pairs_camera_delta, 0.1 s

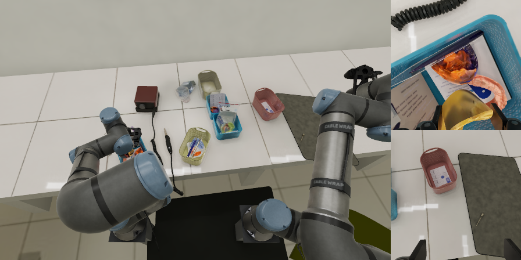R 545 -95 824, -1 10 100, 100 1 1, 88. L -352 111 1083, -3 55 83, 5 83 -55, 59. Camera 1040, 1 -54 -84

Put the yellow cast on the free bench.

R: position x=+0 y=+0 z=+0 | L: position x=+32 y=-36 z=-54 rotation rx=-0.8 ry=-0.6 rz=+0.4 grip=-39
